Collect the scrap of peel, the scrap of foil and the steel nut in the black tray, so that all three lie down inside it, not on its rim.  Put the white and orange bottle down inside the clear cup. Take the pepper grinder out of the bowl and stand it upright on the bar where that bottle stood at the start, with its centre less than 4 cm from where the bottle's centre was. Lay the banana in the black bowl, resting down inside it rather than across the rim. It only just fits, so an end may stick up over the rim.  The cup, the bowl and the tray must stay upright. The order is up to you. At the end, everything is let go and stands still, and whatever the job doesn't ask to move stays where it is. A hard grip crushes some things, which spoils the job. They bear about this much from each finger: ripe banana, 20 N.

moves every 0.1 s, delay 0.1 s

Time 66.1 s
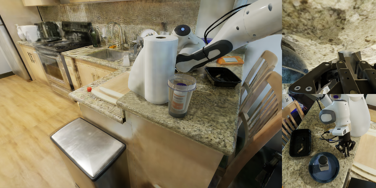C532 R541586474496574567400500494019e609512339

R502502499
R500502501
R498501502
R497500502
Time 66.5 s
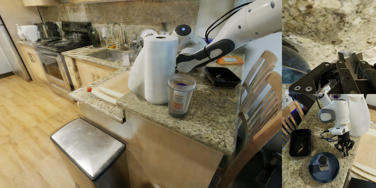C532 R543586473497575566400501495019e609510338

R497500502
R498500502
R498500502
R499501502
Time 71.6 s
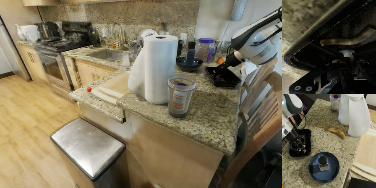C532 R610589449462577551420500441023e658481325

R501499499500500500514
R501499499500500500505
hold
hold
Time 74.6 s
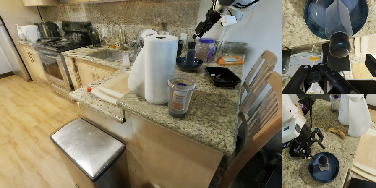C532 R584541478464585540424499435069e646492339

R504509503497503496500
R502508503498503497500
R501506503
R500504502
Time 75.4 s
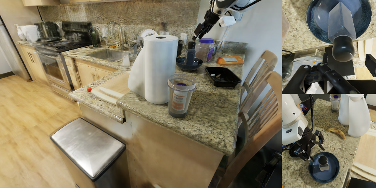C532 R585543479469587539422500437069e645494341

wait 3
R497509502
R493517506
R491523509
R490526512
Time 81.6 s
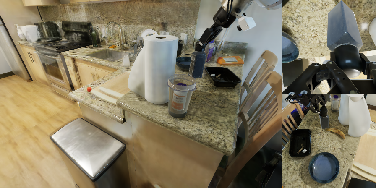C532 R567542412464587532430496429046e643470286

R502516439505499499490
R503515452505498500490
R502515462505499500490
R502517474504498501490
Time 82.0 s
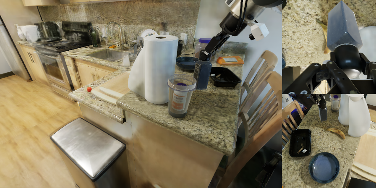C532 R566546392464588532431498428046e644470269

R502519484504498501490
R502519493504498501490
R501519499504498501490
R500517502504499501490
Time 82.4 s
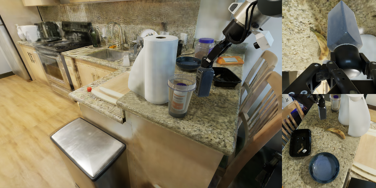C532 R566551386464588531431498428046e645471264

R499515503504499501490
R498513504504498501490
R497512504504498501490
R496509505503498501490
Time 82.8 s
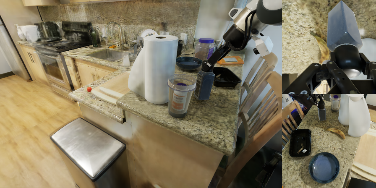C532 R567554386464588532431499428046e645471264

R496507505503499501490
R496505505503499501490
R496504505503499501490
R496503505503499501490
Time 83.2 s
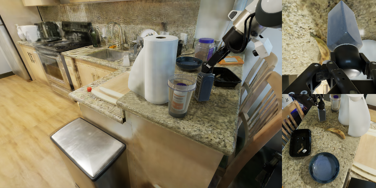C532 R567556385465588532431499428046e645471265

R496503505503499501490
R497503504503499501490
R499503504
R501502503
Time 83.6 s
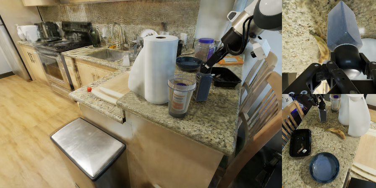C532 R566556386463587534432499427046e645471265

R502500502
R502499501
hold
hold
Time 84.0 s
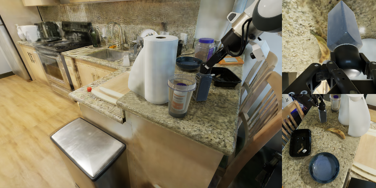C532 R566557387463586534432500427046e644471266

hold
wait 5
R500499500500500500522
R500499500500500500522
R500499500500500500522
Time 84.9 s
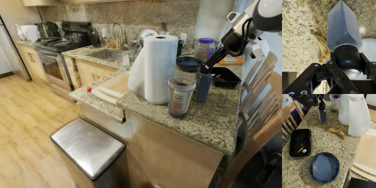C532 R566556387463586535432500427049e644471265

R500501499499500500514
R500503499499500500505
R500504499
R500504499
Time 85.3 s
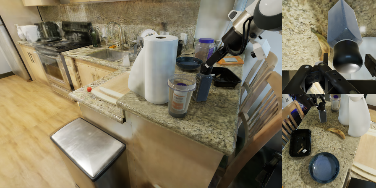C532 R566556387463586535432500427067e644471265

R500504499
R500504499
R500504499
R500503499
R500502499
R504491495
R509481492
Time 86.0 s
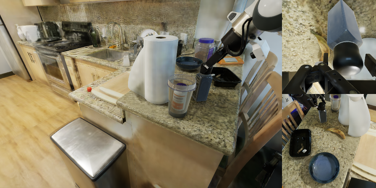C532 R566557387463586534432500427067e644471265

R514468487
R517458484500499499500
R510455492498498497500
R503457501497498494500
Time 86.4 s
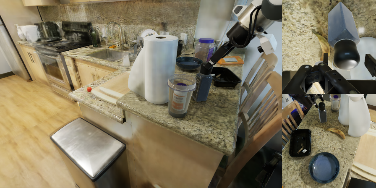C532 R569550385463587533432499427067e645472261

R487465526495498492500
R474473548493499491500
R462496565491499491482
R453518576490499491482
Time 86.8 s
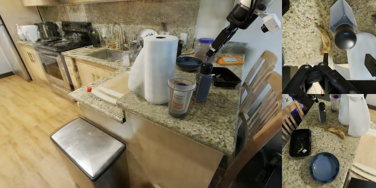C532 R567539388469590530434503425065e644471266

R453542575489499492486
R454557571489499493500
R459559561490499495500
R463556551492499496500
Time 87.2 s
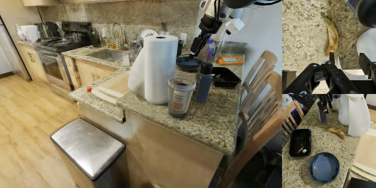C532 R556551407478595522436503423049e640471296

R469545538494500496500
R473535527495500496500
R479524517496501495500
R485517512497501495500
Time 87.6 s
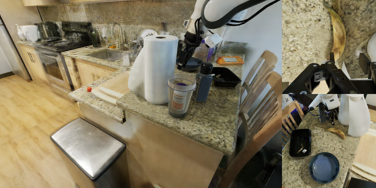C532 R549567417481597514437499422049e638479318

R489511509499501495500
R492508507500501496500
R495505506500501497500
R497502505501501497500
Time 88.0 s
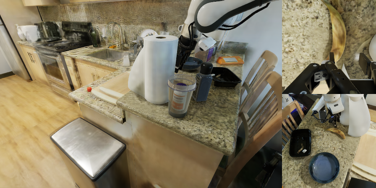C532 R546571418482598511438498422049e636482324

R498501505501501497500
R499500504501501497500
R499500504501501497500
R498500504501501497500
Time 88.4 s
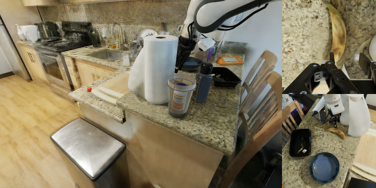C532 R546571419483598511438498422049e636483325

R498500503
R498501502
hold
hold
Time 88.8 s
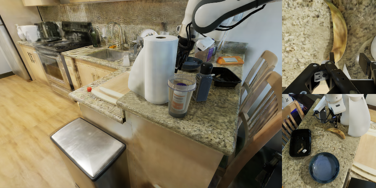C532 R545571419485598512437500422049e635484325

hold
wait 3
R499511500
R497524501
R495534502
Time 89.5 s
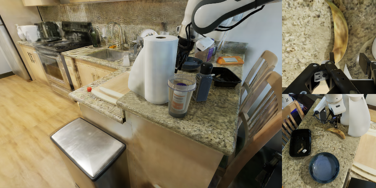C532 R545572420486598512437500422049e634484326

R493539504500501500500
R492537505
R492532505
R493525505
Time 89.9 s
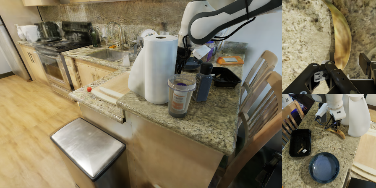C532 R544583420488599510437500423049e633487330

R494520505502500502500
R494515505502500502500
R494513504503500502500
R494511504503500502500
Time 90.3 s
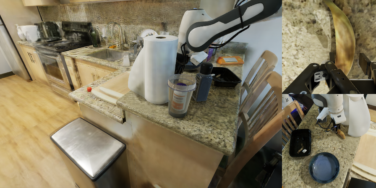C532 R544589421488599510437500423049e632490333

R495509504502500502500
R496506503502500502500
R496504503502500503500
R496502503502500503500
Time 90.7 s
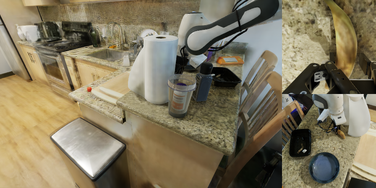C532 R543592421488599510437500422049e631491334

R496501503502500502500
R497501502502500502479
R497500502502500502479
R498501501502500502483
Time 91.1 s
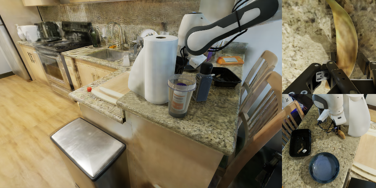C532 R543592422487599510437500423040e631491334

R499502500501500501493
R500502499
R501501498
R501501498
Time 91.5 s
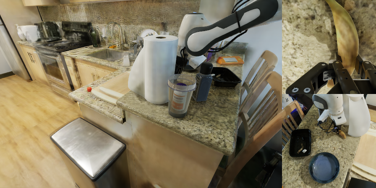C532 R542592422486598512437500423028e631491334

R501501498
R501500498
R501500498
R501500498
R501500498
R501500498
R503489497
R505479496
R505475496
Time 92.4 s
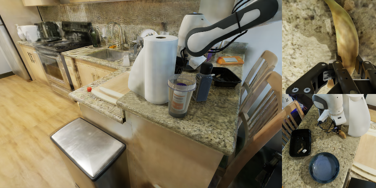C532 R542592422486598512437500422028e631491333

R506472496
R505477496
R505484495
R504489496
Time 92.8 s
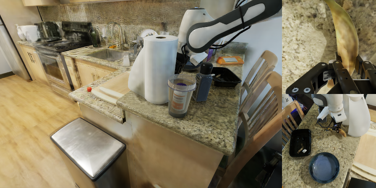C532 R542587422486598514437502423028e632489331

R504492496
R503492497
R503492497
R503492498
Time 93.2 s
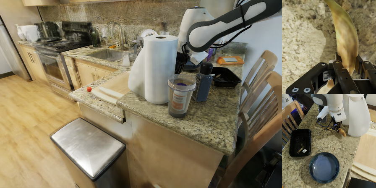C532 R543587421486598513436502423028e632488331

R501493499
R500495500
R499498501
R498500501
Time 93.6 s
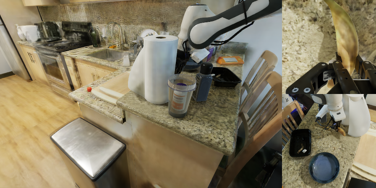C532 R544584421487598512436501423028e632488330

R498501501
R498501501
R498501502
R498501502
R498502502
R498502502
R498502501
R499502501
R499502501
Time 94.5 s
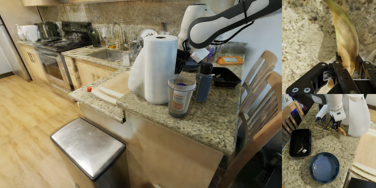C532 R544584421486598512437500423028e633488330

hold
hold
hold
hold
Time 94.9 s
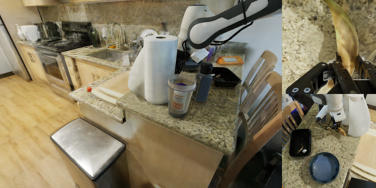C532 R543585421486598511437500423028e633488331

hold
R505495511
R511491522501500500500
R522485543503501500500
R532482560505502499500
R538481572505502499500
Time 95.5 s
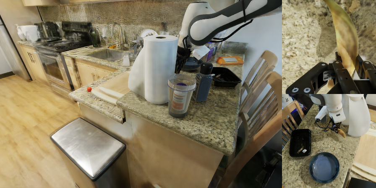C532 R547581427486598513437501423028e633489332

R540481578505502499500
R539483581505501499500
R538484582505501499500
R536487581505501498500
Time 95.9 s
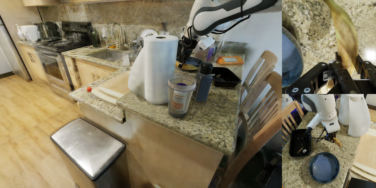C532 R560575449486597518435505424028e635495339

R534488581505501498500
R529493574505501498500
R525497569506501498500
R515510552506501498500
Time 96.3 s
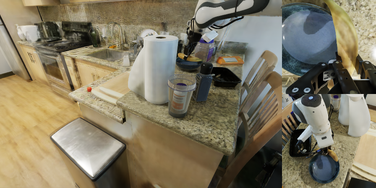C532 R572570470487597521434507425028e635506348

R507521537505501498500
R500526522504501498500
R498525514503500498500
R498521511504500498500
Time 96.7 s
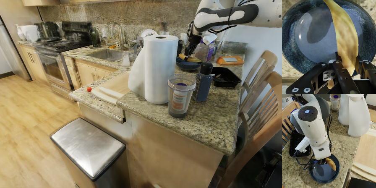C532 R575576479487597522434508426028e633517354

R499518510505500498500
R500516510505500498500
R500517508505500498500
R500516506504500497500
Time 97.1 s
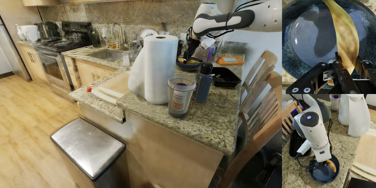C532 R575581480486596523434508426028e632520355

R501515506504500497500
R501513505504501498500
R501512506504501498500
R501509505504501498500
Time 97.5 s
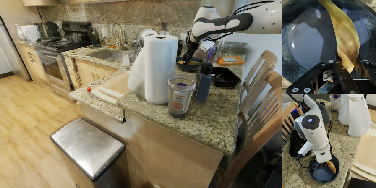C532 R575585480486596523434508425028e632521355

R501507505504501498500
R501505505504501498500
R501505504504501498500
R501505504504501498500
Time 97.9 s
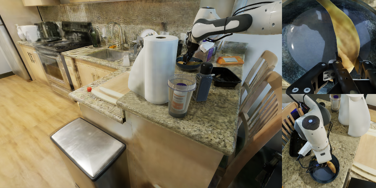C532 R575586480486596523434509425028e633521355

R501505504503501498500
R502504502503501498500
R501502501
hold
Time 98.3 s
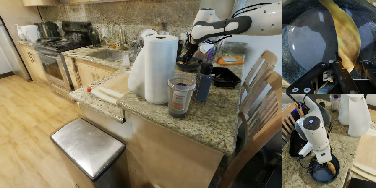C532 R575587482487596526434511426028e633521355

R501499498
R501498498
R501498498
R501498498
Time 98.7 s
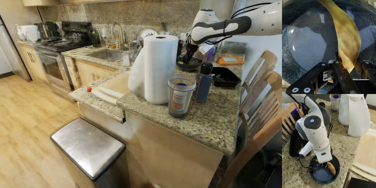C532 R575587482488596527434513426028e632520355

R500498499
hold
hold
hold
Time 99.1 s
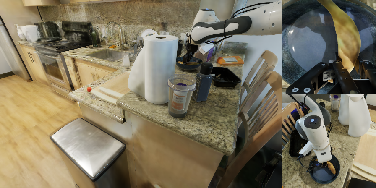C532 R575587481489596527434513426028e633519355

R500499500499500500515
R500499500499500500515
R500499500499500500511
hold
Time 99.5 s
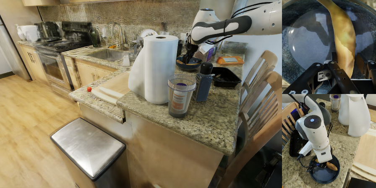C532 R575587481488596527434513426042e633519355

hold
hold
hold
R498501500
